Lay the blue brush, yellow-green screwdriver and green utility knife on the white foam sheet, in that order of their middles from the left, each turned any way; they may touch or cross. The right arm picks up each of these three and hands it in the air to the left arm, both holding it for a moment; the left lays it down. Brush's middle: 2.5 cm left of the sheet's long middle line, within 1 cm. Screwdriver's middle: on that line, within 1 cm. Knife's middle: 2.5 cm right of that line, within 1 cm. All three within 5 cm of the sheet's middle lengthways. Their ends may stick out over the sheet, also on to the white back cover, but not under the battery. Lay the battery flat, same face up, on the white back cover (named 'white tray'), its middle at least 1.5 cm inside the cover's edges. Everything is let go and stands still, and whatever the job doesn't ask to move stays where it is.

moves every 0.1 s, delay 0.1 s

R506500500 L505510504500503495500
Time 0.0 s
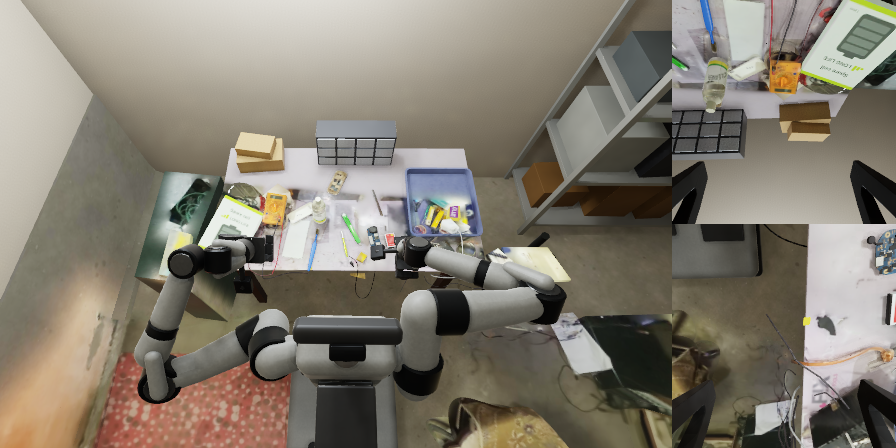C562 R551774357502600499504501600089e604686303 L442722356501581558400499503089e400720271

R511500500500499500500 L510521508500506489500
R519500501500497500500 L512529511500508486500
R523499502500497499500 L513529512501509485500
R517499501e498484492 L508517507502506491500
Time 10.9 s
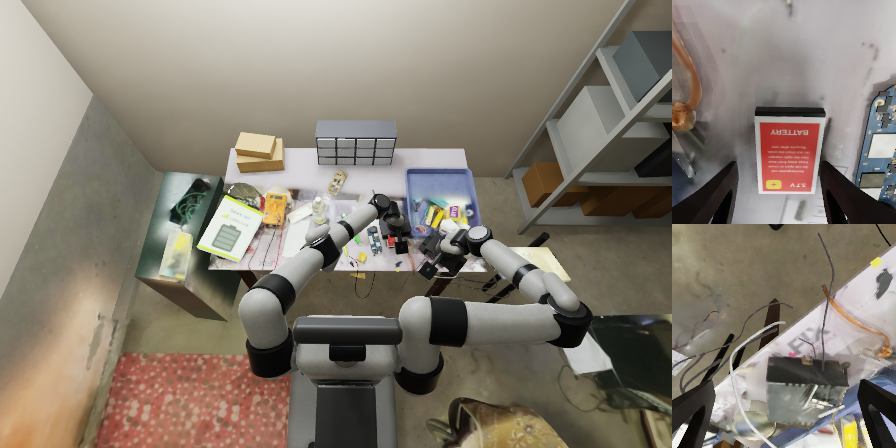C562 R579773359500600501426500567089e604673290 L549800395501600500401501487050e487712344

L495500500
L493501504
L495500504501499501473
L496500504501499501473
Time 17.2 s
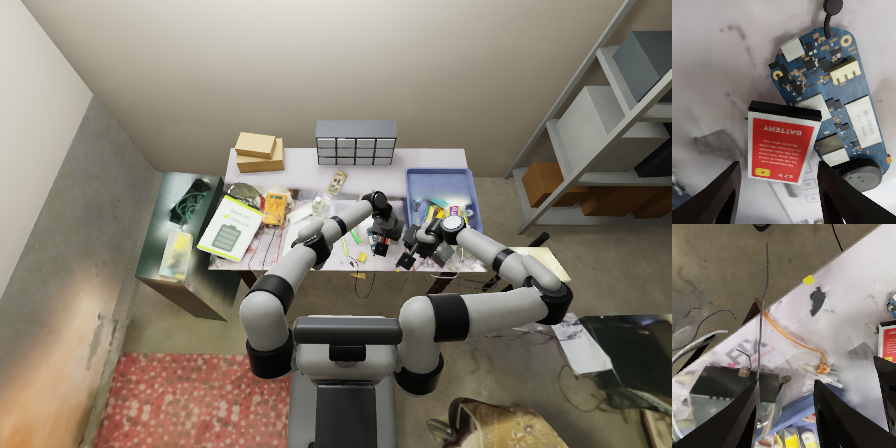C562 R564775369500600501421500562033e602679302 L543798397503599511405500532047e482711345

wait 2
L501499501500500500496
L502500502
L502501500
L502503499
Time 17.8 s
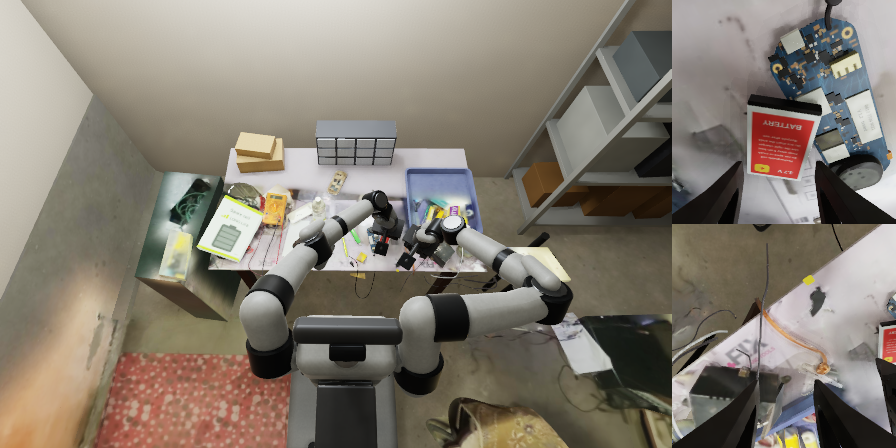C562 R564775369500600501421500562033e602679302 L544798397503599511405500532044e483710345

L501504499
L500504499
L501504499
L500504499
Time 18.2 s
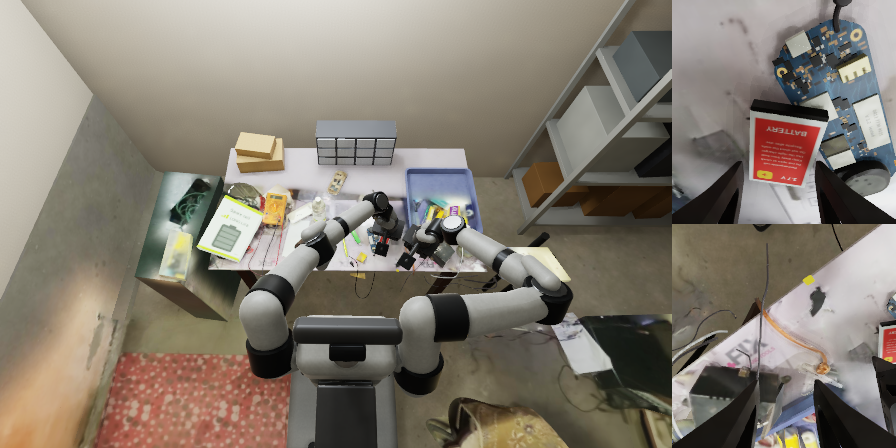C562 R564775369500600501421500562033e602679302 L544800397504599511405500532044e485711345

L500504498
L501504499
L500500500
L500500500
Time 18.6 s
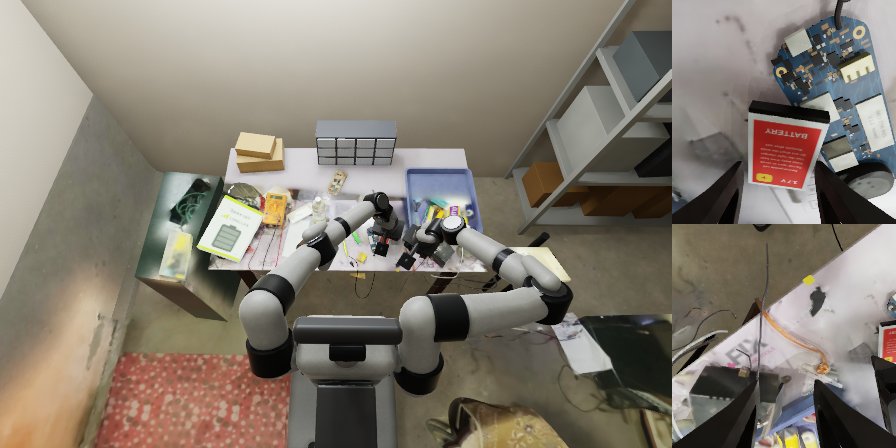C562 R564775369500600501421500562033e602679302 L544800397504599511405500533044e485711345

hold
hold
hold
hold
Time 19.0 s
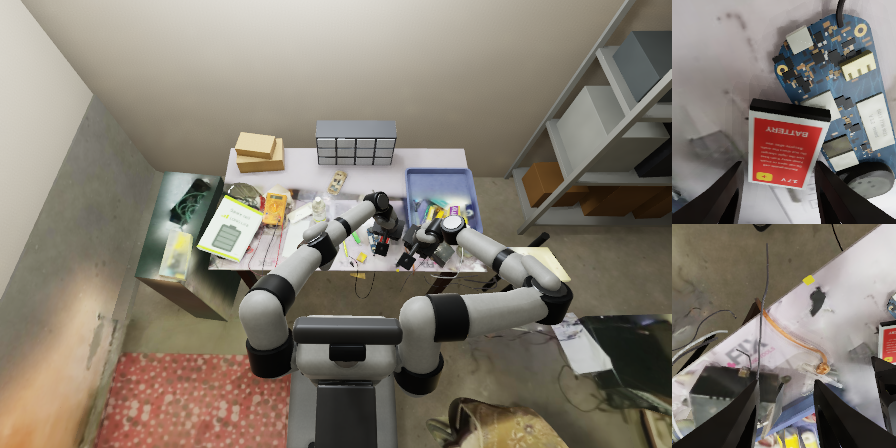C562 R564775369500600501421500562033e602679302 L544800398504599511405500532044e486711345

hold
L500500500500500500480
L500500500500500500480
L500500500500500500488
L500500500500500500488
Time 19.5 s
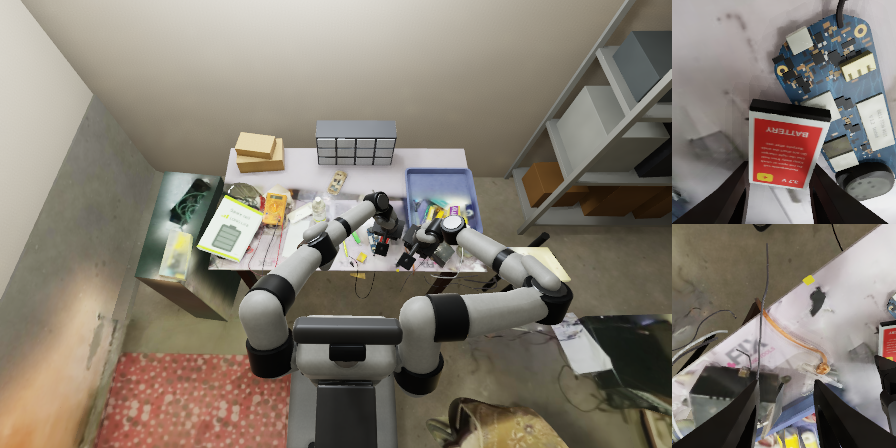C562 R564775369500600501421500562033e602679302 L544800398504599511405500532036e486711345

L500500500500500500488
R495501503 L500491500
R490502506 L500482500
R485503509500498500500 L488473503
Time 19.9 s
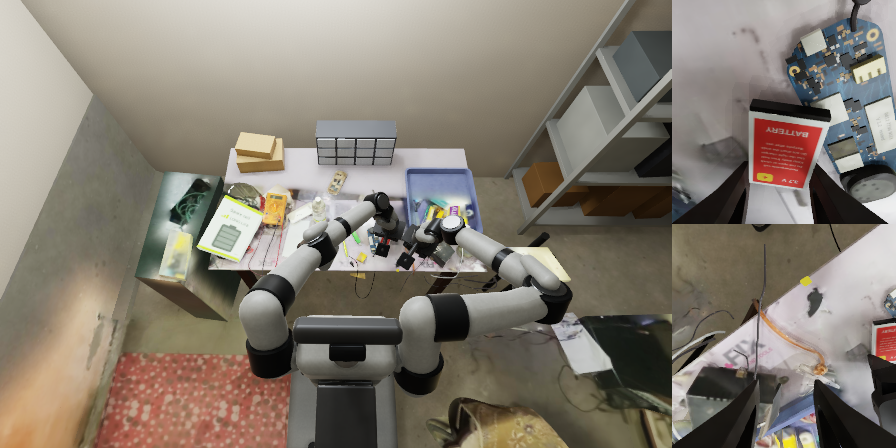C562 R561775370500600501421499561033e602680304 L546798395505600509406502534036e483710345

R485503511 L473472506502498501490
R488503509500498499500 L469481507502497502490e459496506
R487504509 L464487508502496502490e460499503
R484504512500498500500 L462489502500497501490
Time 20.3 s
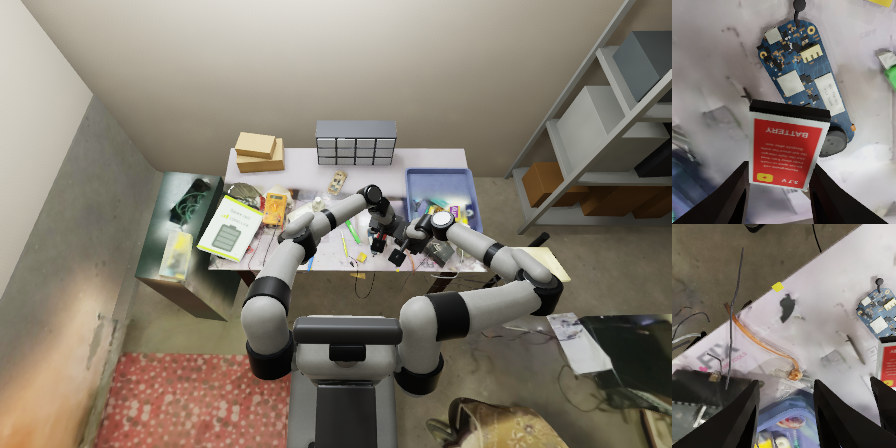C562 R555776373500600501419500559033e600683309 L538788396505599511405501533036e470706347

R481505513500497500500 L458488500500497501490
R488503507 L470492505501497502490
R489504507500497499500 L471493504501497501490
R488504510500497499500 L469492499500497500490
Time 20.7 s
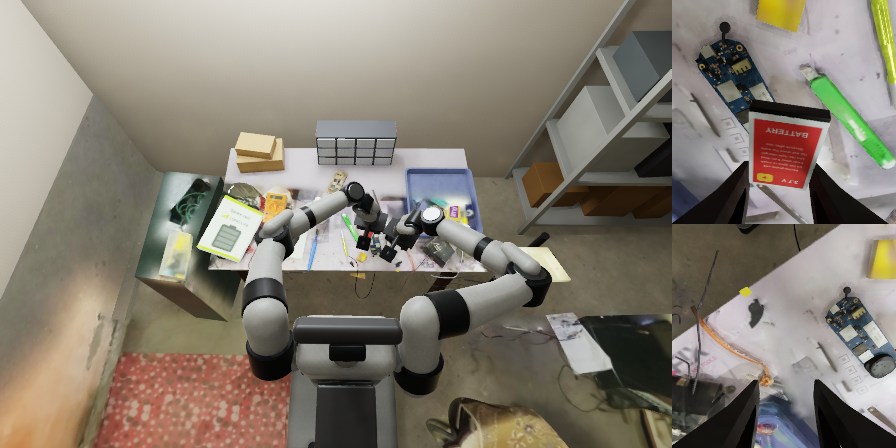C562 R549777377500600500417499556033e598687314 L527785396505599511405501531036e457704347

R483504513500495499500 L459491500500496500490
R488503507500496500500 L469495504501496501490e475499495
R491503506500496500500 L471496502500496501490e475501494
R490504508500496499500 L470494498499496500490
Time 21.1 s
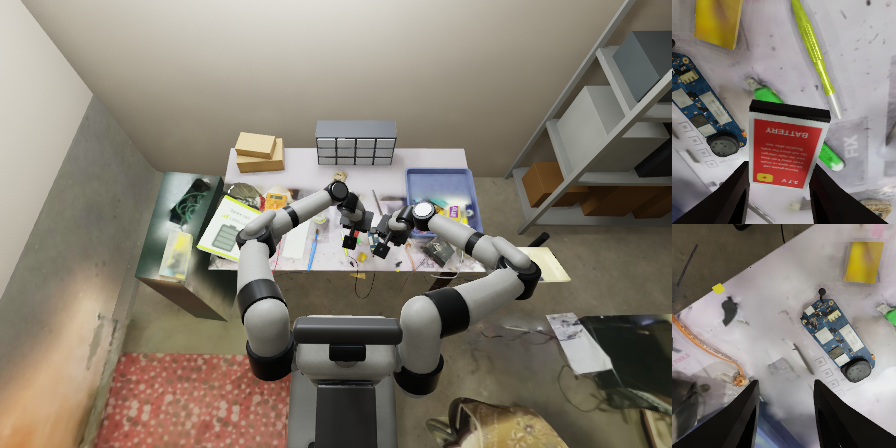C562 R544778381499600500414499551033e595690318 L515782396504599512404501528036e446702345

R485504511500495499500 L460494497499495500490
R488502506500496500500 L468497501500495501490
R492503506500495499500 L472496501500496500490
R492504508500494499500 L473494498500496499490
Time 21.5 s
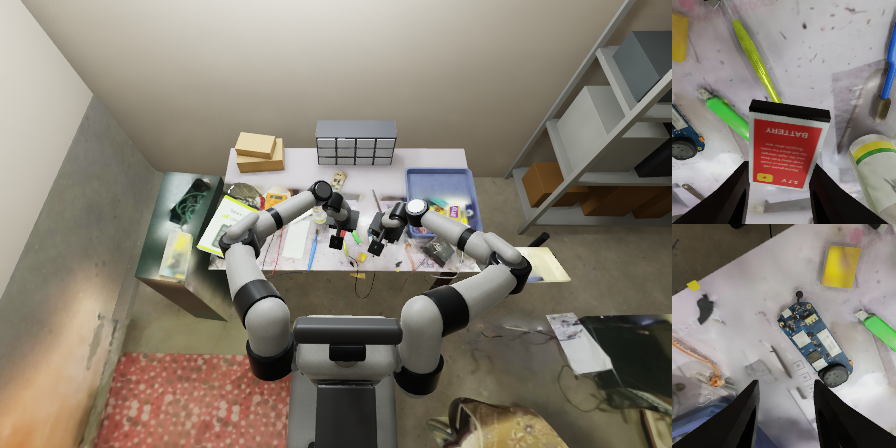C562 R539779384500600500411500546033e593692322 L504781396504599511403501523036e437701342

R487504509500493499500 L462494498500494500490
R491502504500495500500 L470497501500495501490e479500490
R493503505500495500500 L472497500500495500490e480502489
R493504508501493499500 L470496498499495499490
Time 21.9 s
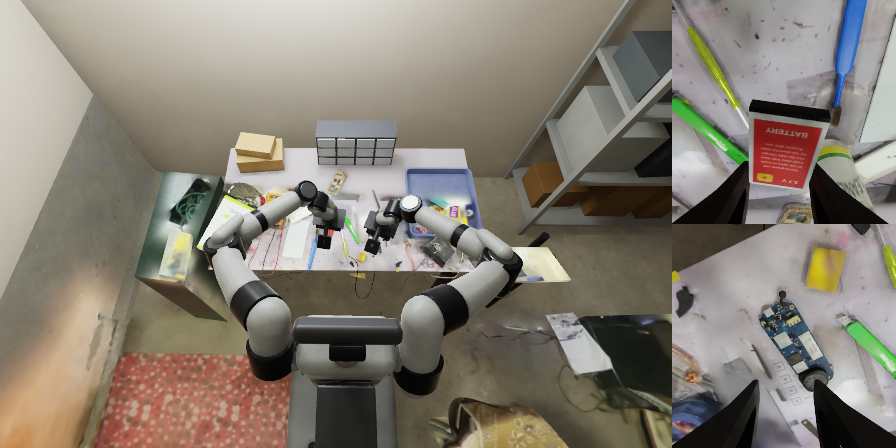C562 R535780386499600500408499539033e590695326 L493778396504599512402502518036e429699338

R489504509501492499500 L460497497499493500490
R486504507500491500500 L456499503499491500490
R488505508500491500500 L461496506499492499490
R491505507500492499500 L470496507500493499490
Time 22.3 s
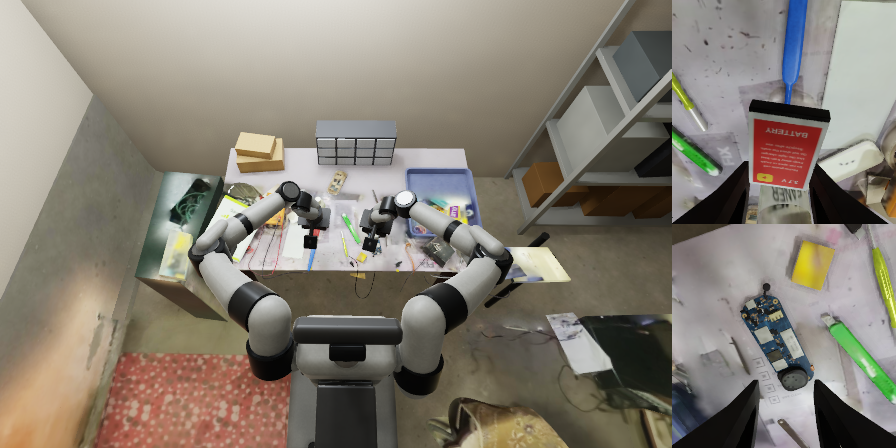C562 R530781390499600501404499528033e586697330 L479778397503599511400502509036e423698335

R490505506500491499500 L470499511499492500490e491505494
R489505507500490499500 L469500517499491499490e494509497
R493504506500493500500 L476502511499493500490
R492505505500492500500 L481505511499494500490
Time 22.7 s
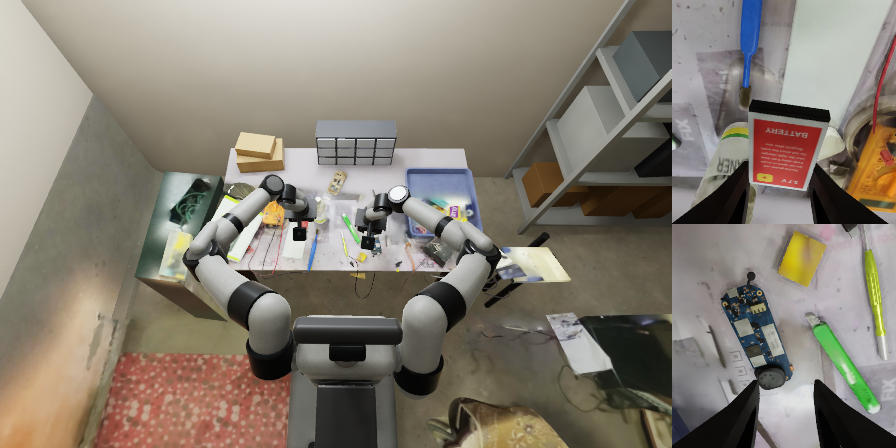C562 R526783392500600500401500516033e581700333 L468777403503599511400503499036e421699334

R492506507500490500500 L482505518499492500490
R488507507500488500500 L482504526499490500490
R487507506500488500500 L488504524499491499490
R488507505500488501500 L493504521500492499490
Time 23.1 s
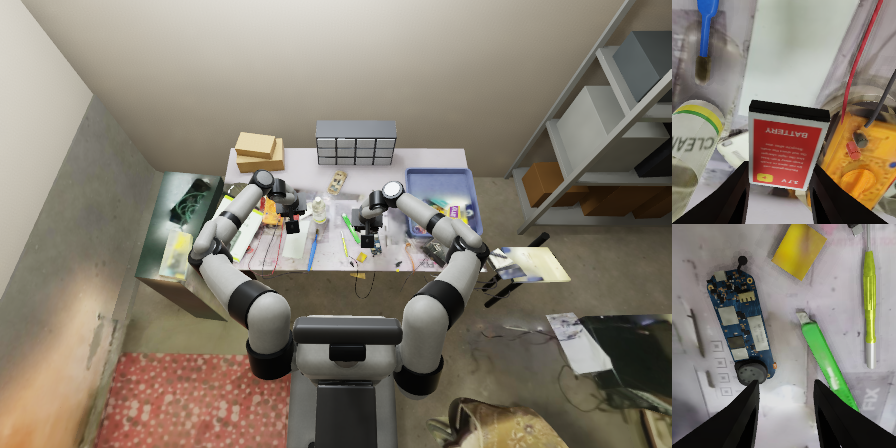C562 R523785395501600500400501500033e576703337 L461779411503600509401505486036e425701336

R490507505500488501500 L493506519499492500490
R492508504500488500500 L494506518499491500490
R492508504500488500500 L496506517499491500490e514511509
R492507503500489501500 L497506515499491500490e513511508
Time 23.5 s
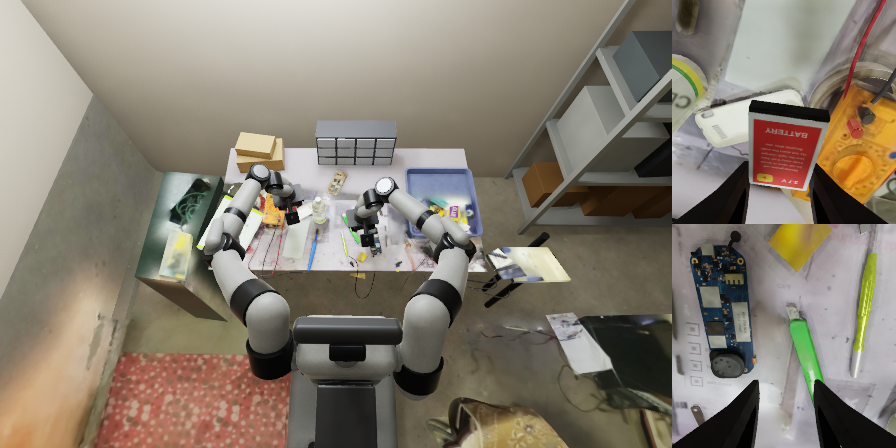C562 R520787397500600501401500483033e569706340 L458781419503600509404506473036e431704340

R493507503500490501500 L497508512499492500490
R495508502499491500500 L498510510499493500490
R495508501499491500500 L500509511499493500490
R494506501500492500500 L504507509500494500490
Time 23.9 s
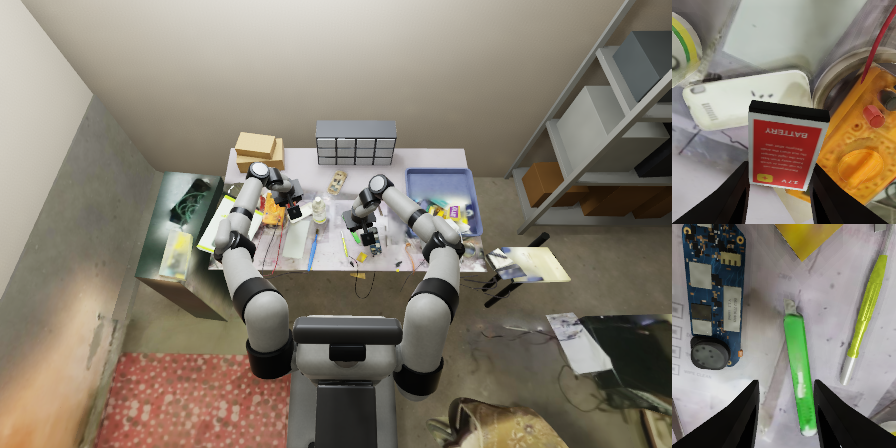C562 R517790398500600501405500470033e564709342 L456784424502600508408505462036e436707343

R495506501500493500500 L507508506500495500490
R496506501499494500500 L506508505500495500490
R497506501499496500500 L504507504499495500490
R497505500 L501504503500497500490
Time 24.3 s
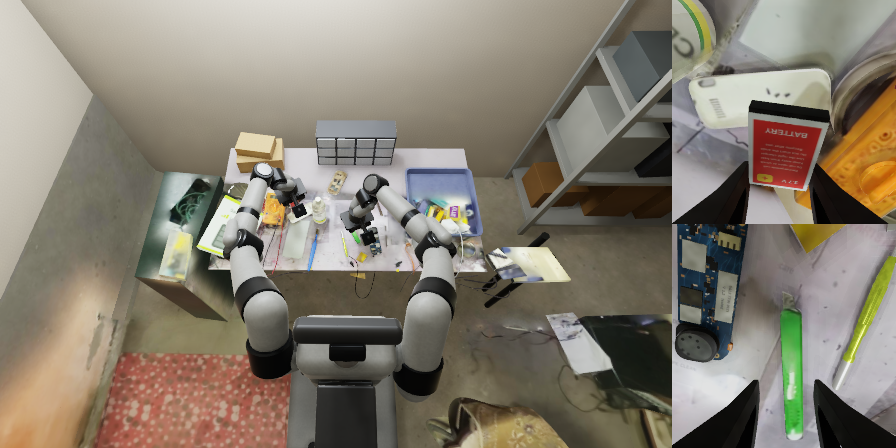C562 R516791399500600501408501462033e560711343 L459787426504600508410506457036e440708345

R498504500499498501500e495494502 L500503503500498501490
R500504500499498500500e494492502 L500504503
R501502503501498499500 L503504503500498500490
R498499506 L503505502
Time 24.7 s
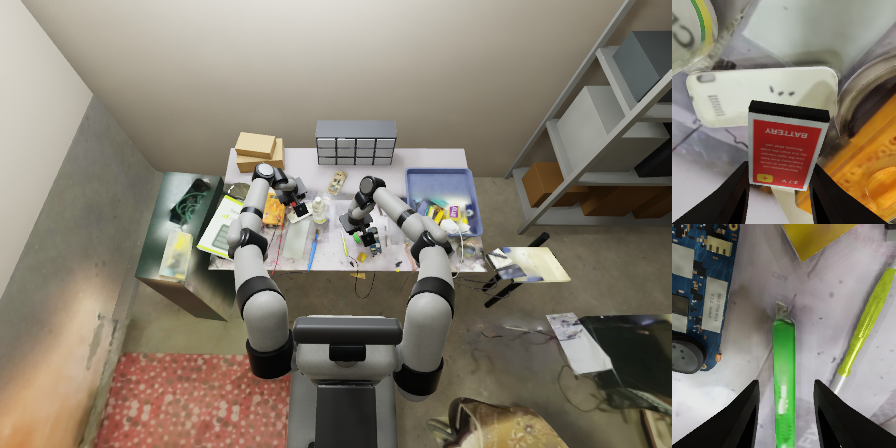C562 R515793399500600499409499459033e558711344 L460788427503600508411506455036e443709346

R498501504 L502505502
R498501502 L501503501
Re496494502 L503501501
Re497494501
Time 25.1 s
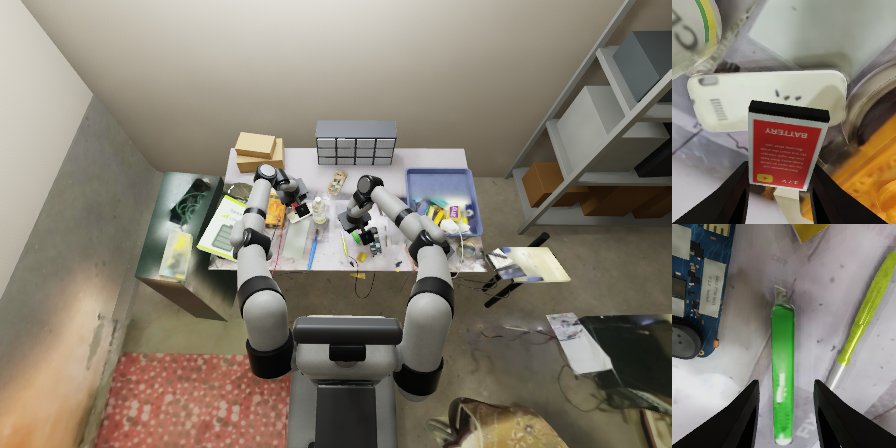C562 R514794399499600499409498459033e557710344 L460790427503600507411506454036e444710346

R502500502
R500497503
R500498503
R501499502
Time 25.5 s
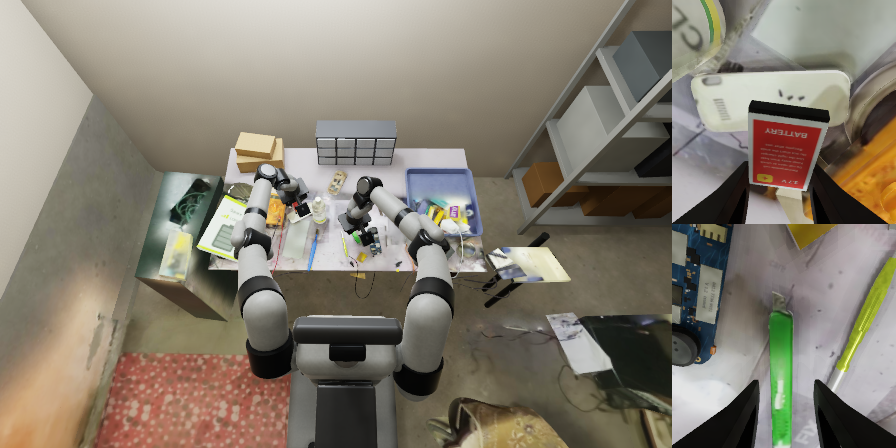C562 R514794399499600500409499459033e557710344 L460790427503600508411506454035e445710347

hold
hold
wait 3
R501502500 L500502499
R501503500 L502504499
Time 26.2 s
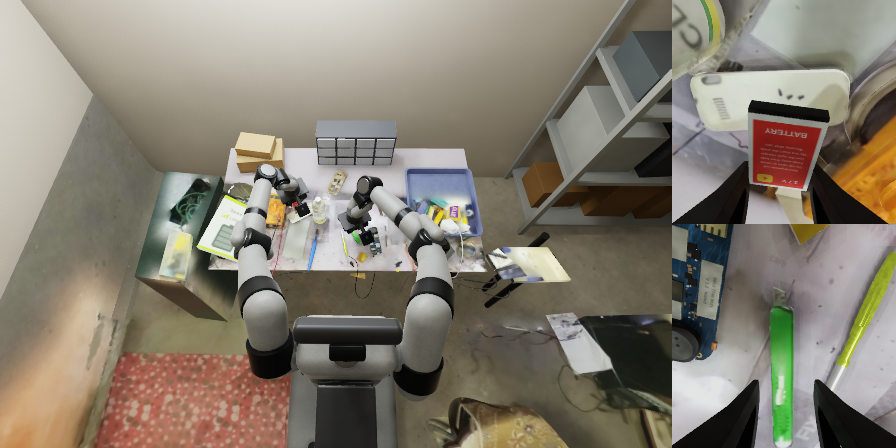C562 R514793400499600500409499459033e557709344 L460790427502600508411506454035e445710347

R502505499 L503505499
R501504499 L502503499
R501505499e497496501 L502503500
R501506498e496495501 L503503500500499500490
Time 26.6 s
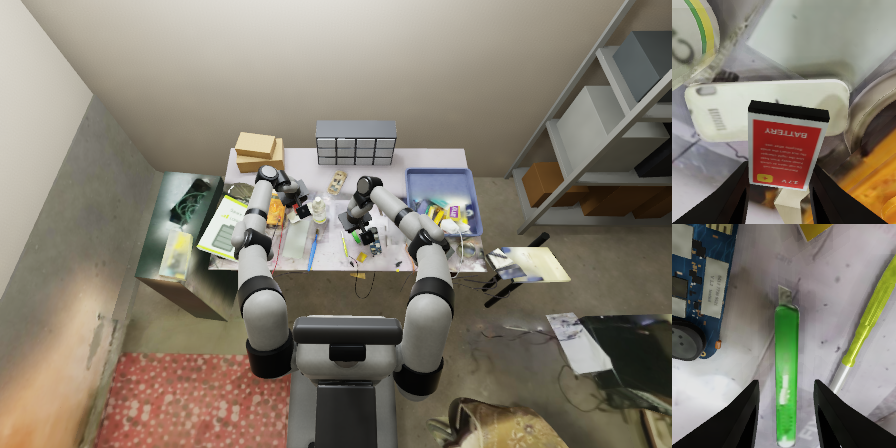C562 R514795400499600500409499460033e556709344 L461792426502600507411505455035e445711346

R501504498 L504504500
R499500501 L502503500
R499502500 L504503500
R500504499 L504504500
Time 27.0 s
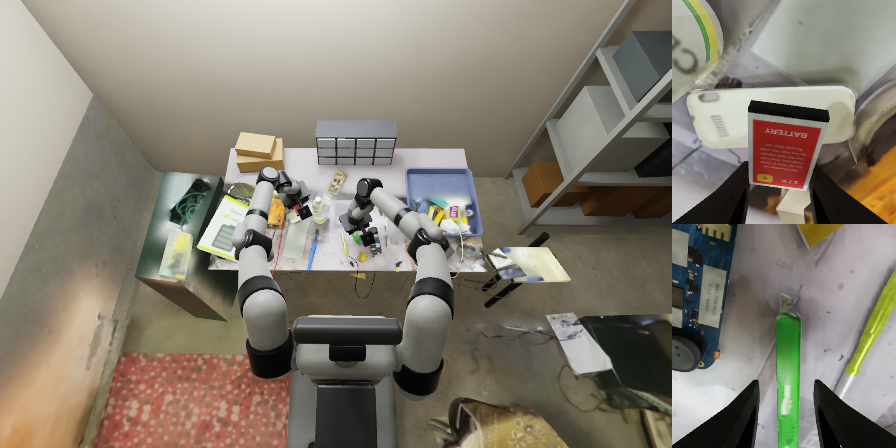C562 R515795400499600500409500459033e556708344 L462793426503600507411505454035e445711346

R500505499 L503505500
R499504498 L502504500
R499505497e495497501 L503504501
R498506498e494497501 L502504501
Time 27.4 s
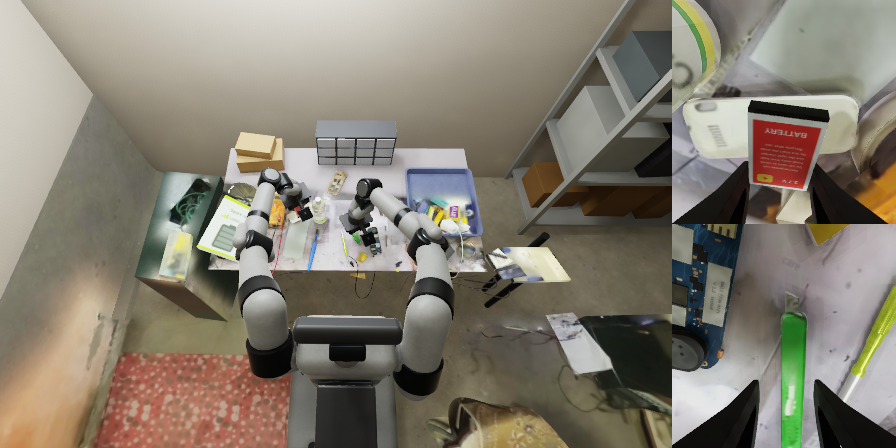C562 R515797400499600501409500459033e555708344 L462794426502600507411505454035e446712346

R499504498 L502504500
R497502501 L501506500
R498504500 L501506501
R498504500 L503505499
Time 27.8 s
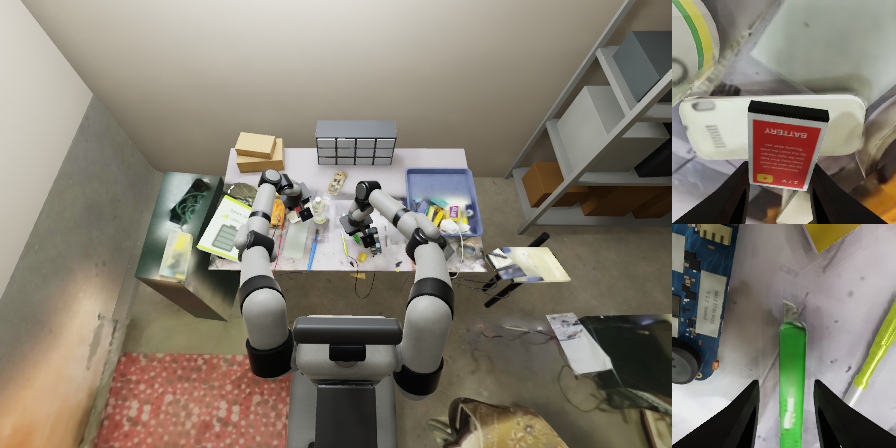C562 R516798400500600500409500459033e554708345 L462796426501600507412505453035e447713346

R498505499 L504503499
R498507498 L502501500
R498508497 L502500500
R498508497 L502500500
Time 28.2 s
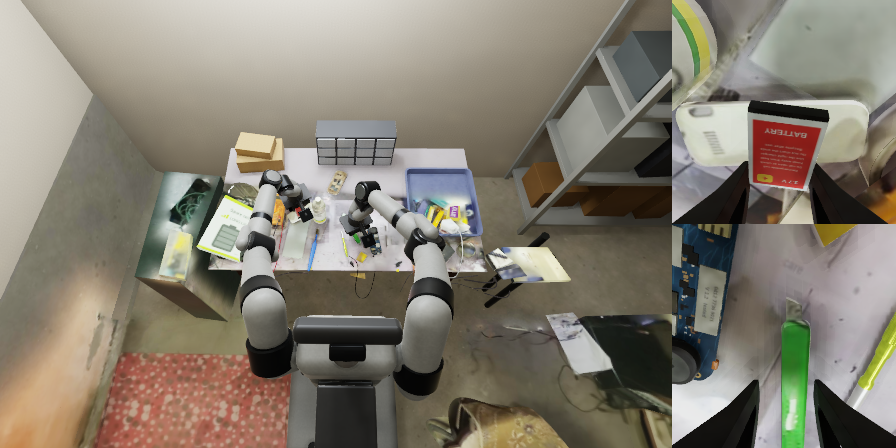C562 R516799400500600501409500459033e554708345 L462797426502600507411505454035e447714347

R498508498
R498508498e493500501
R498506498e494499501
R500500500 L500500500
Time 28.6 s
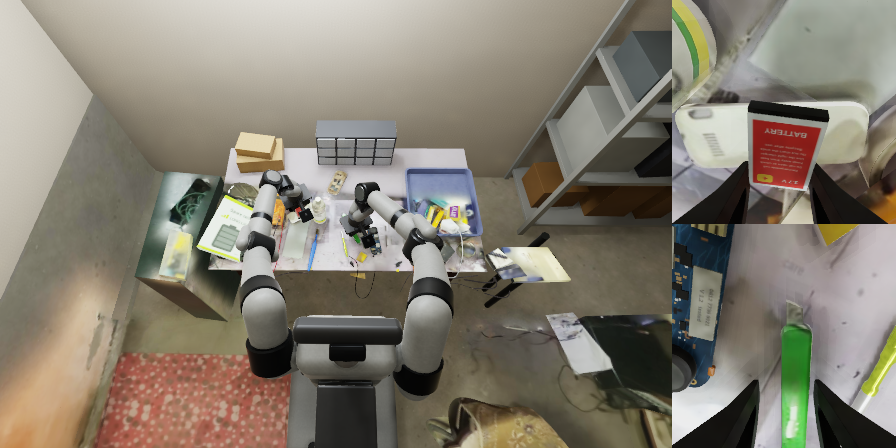C562 R516800400500600500409500459033e553709345 L462797426502600507411505454035e447714347

hold
hold
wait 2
R497501498
R495500497
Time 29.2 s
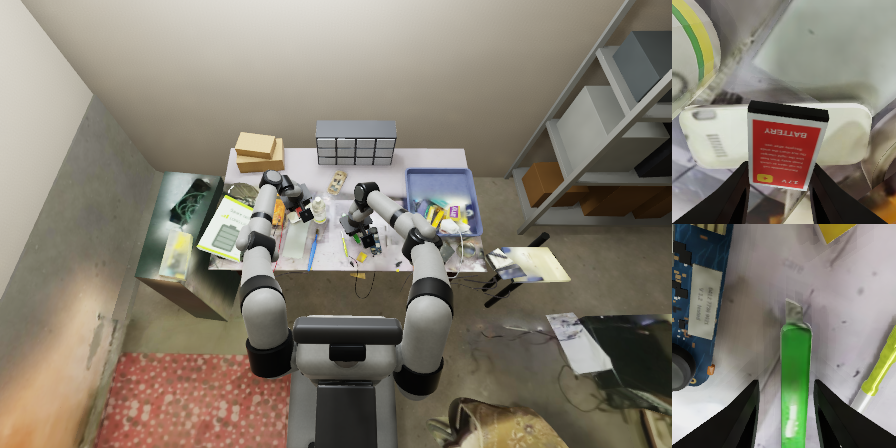C562 R515800400499600500409499459033e552708345 L463797426502600507411505454035e447714347

R497501497
R499501497
R499501498500499499466 L500500500500500500514
R499501498500499499466 L500500500500500500512
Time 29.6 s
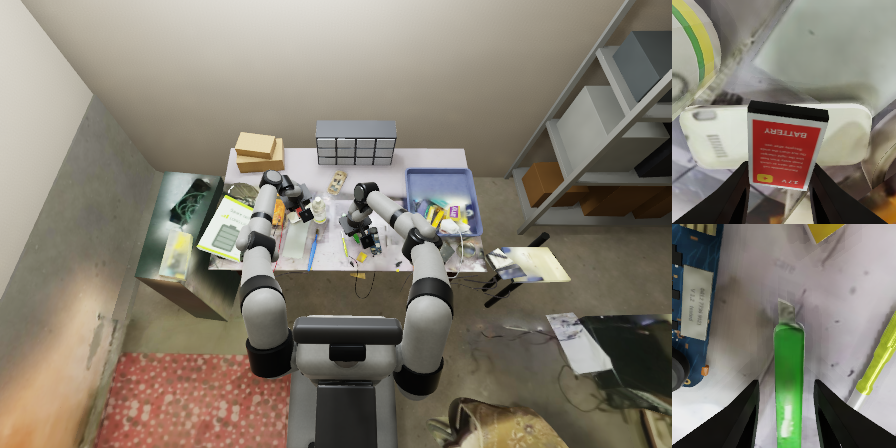C562 R515800400499600500409499459020e552708345 L463797426502600507411505454037e447714347

R500501499500500500480 L500500500500500500509
R500501499500500500485
R500500499500499500485
R500501500500500499485
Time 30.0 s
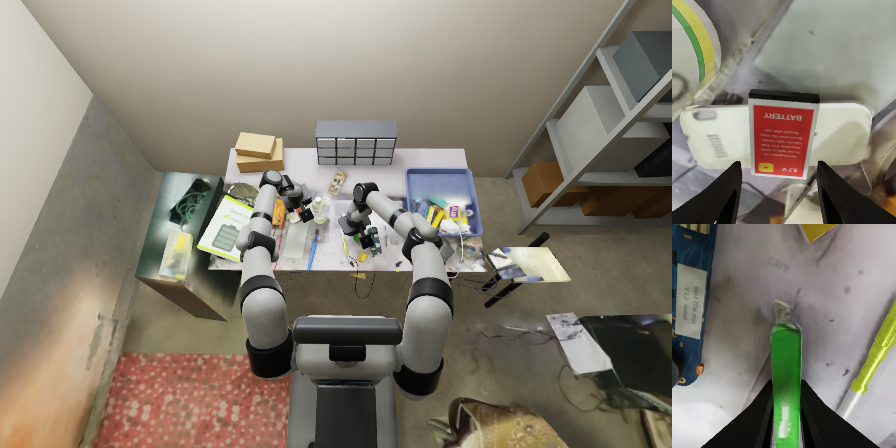C562 R514800400499600500409499459015e552708345 L463797426502600507411505454046e447714346

R500493500 L499493499
R501485500 L498485497500500498500
R500483500499501502490 L490473494501499493500
R503484501498503504490 L482463492501497490500
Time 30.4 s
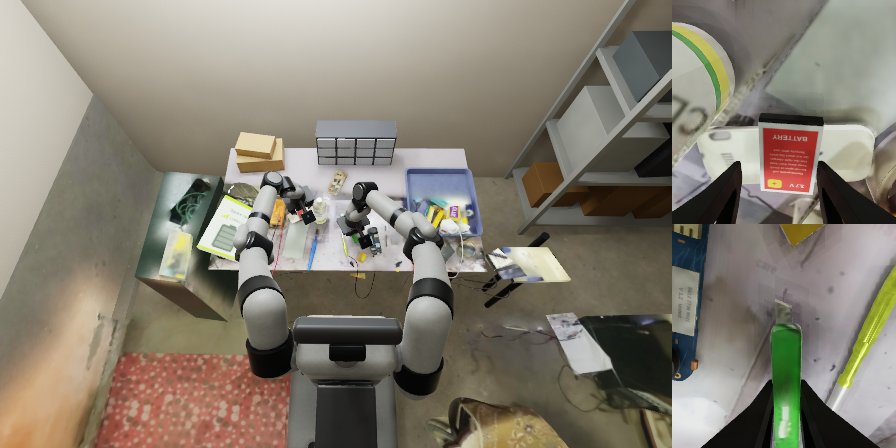C562 R513797399498600500409498460015e553707345 L466793423510599506411511455046e442712344

R504491499497502503490 L480474493501497494500
R502489498495504507490 L484479487500497493500e466495482
R498486498493507511490 L493477479499499487500
R502488499494507509490 L493483480499499489500
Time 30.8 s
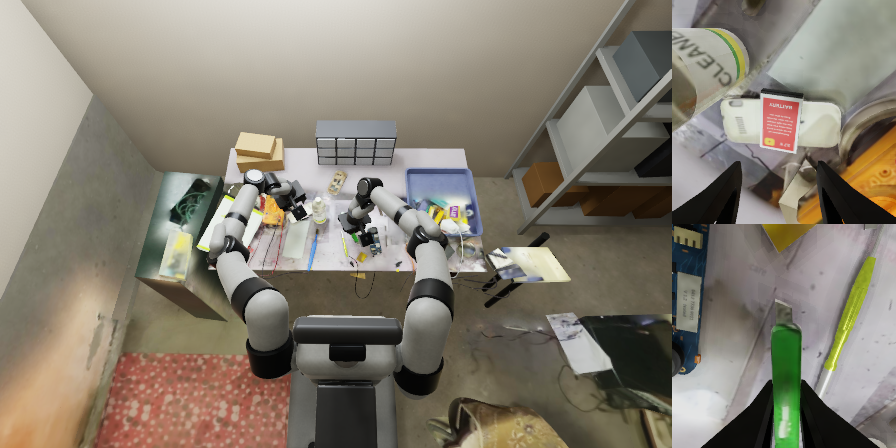C562 R512793398488599494407486465015e556705345 L465781418527596506415527454046e428707338

R503487496494507509490 L486487478498497490500
R498482493492508513490 L497484472498498485500
R501485497494506510490e507490499 L499486480499499489500
R500483497494507510490e507490498 L497487479498499489492
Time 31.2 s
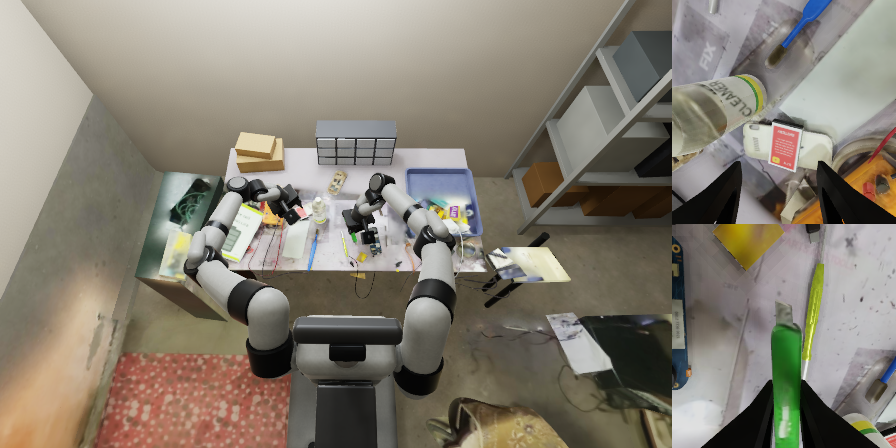C562 R512788396473595486408471476015e560704344 L462775409542591505422539451046e417705330

R497480493492509513490 L506483472497499483492
R497477493491510515490 L511482467497499481495
R501479493491510514490 L509485470497498482500e480502476
R501486495494506509490 L505492482498499489500e488505485
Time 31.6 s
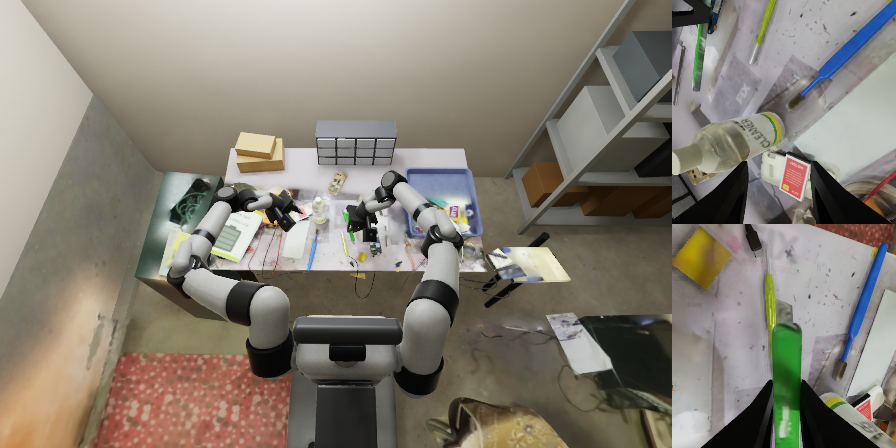C562 R510780393453586481413451493015e564702343 L468768398564577502435556448038e411703324

R500486494494506509490 L509494484497499489500
R496481491492508513490 L516488481497499484500
R498478491491510515490 L523485479497500480500
R500478493491511515490 L523490480496499481500
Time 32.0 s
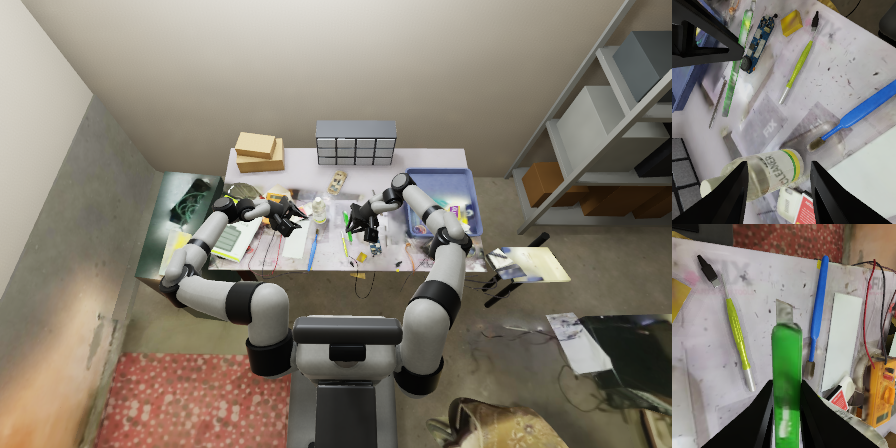C562 R508774389438575477422437507015e569701340 L474763391579561500449566445038e408706320

R499478493491511515490 L525492485496499481500
R498478492491510515490 L526490488497500481500
R498478492491510515490 L527491493497500480500
R498479493490510515490 L530492495497500479500e509534501
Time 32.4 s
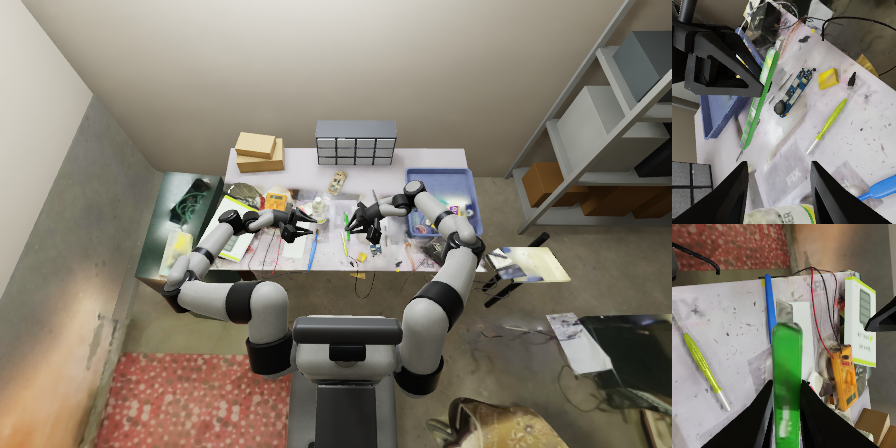C562 R506765385420556479440424525015e576700336 L484759386593537498469574440038e408712318

R499480492490511515490 L530493500497499479500e513538502
R498481492490511515490 L529495500497500480500
R501489495494506509490 L520497499498501488500
R501491497495506509490 L515496503499500489500
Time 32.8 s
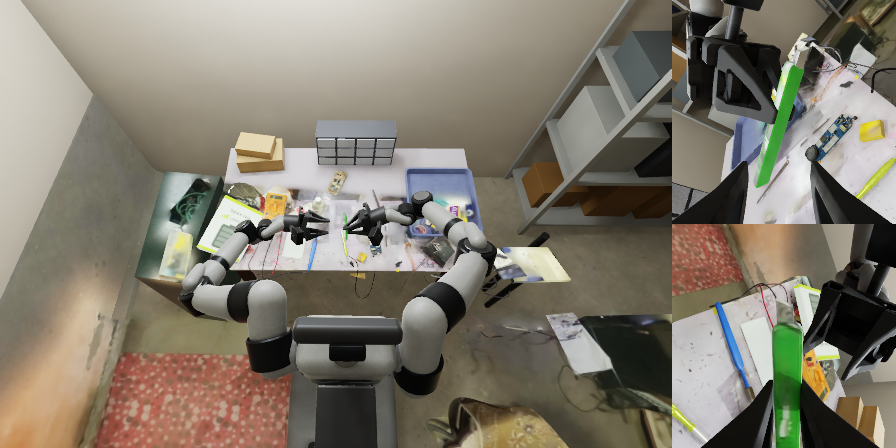C562 R505759382409539483458419541015e581700333 L495758385599513497488576436038e413724319

R499488496493508512490 L513493506500499488500
R500491496493507510490 L515495505500500489500
R501493496493507510490 L509499500499501495500
R499490498493508512490 L503500500
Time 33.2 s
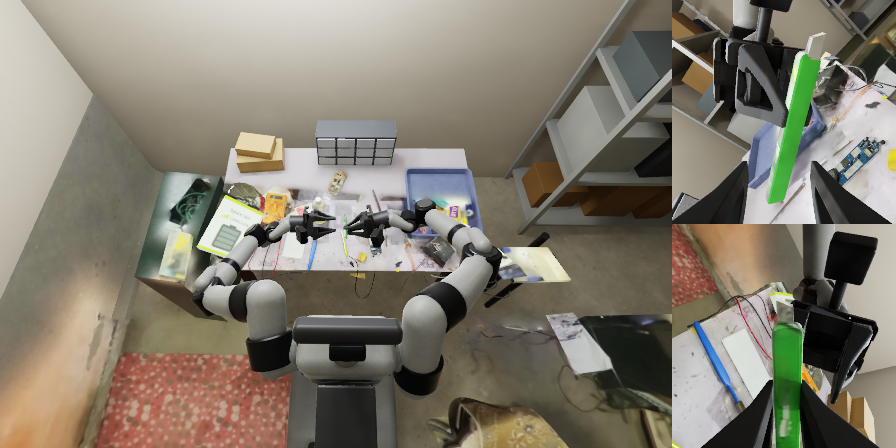C562 R504754380404524489474418551015e584701330 L499756387600500498499576435038e417729321

R500493497494507509490
R502496498494507508490
R501494499494507510490
R500495499494507510490
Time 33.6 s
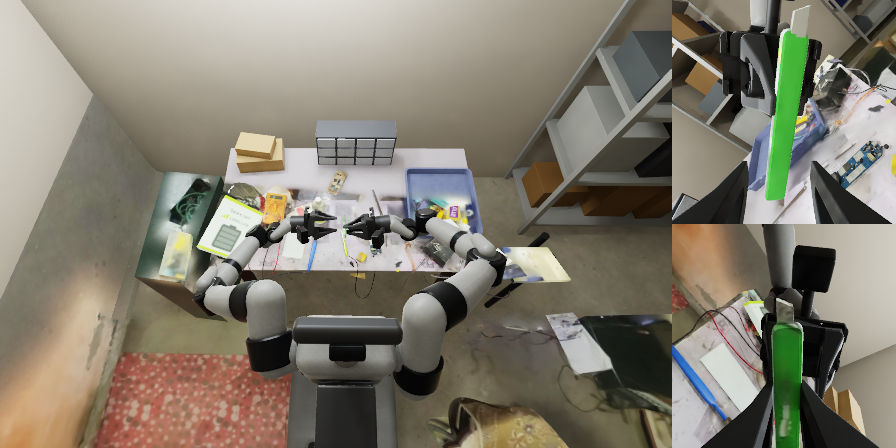C562 R504751379401510496490420559015e586703328 L499756387600500498499576435038e418730321

R501498499495505506490
R501497499497503505490
R501495500497503505490e507507493
R500495499497503504490e508508492
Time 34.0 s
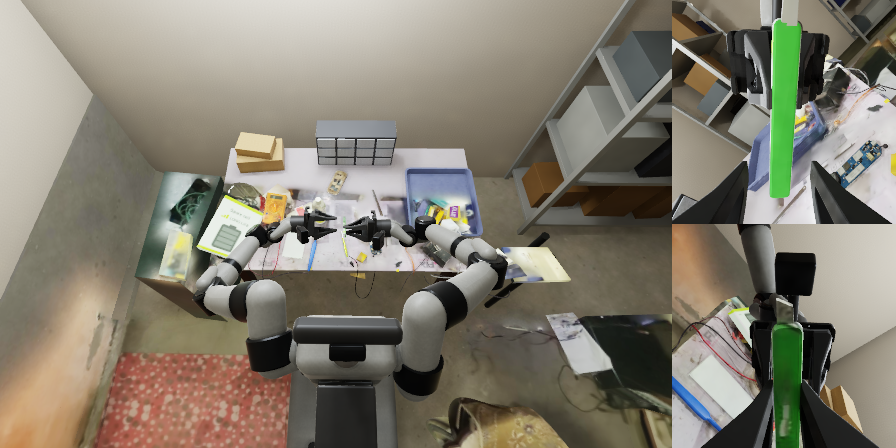C562 R503750378400502500499423563015e588705326 L499756387600500498499576435038e418730321

R502498500498503502490
R503500501
R502499503
R501499503
